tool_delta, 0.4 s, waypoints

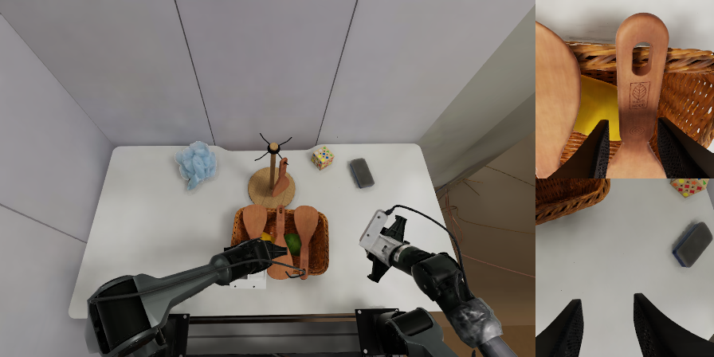R 276 715 189, -15 86 49, 43 -39 81, 35. L -25 804 182, -2 96 27, -100 -2 -1, 35. Camera 915, 1 89 46, 100 -1 0

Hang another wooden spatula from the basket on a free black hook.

R500500500500500500499 L502502508500501499499
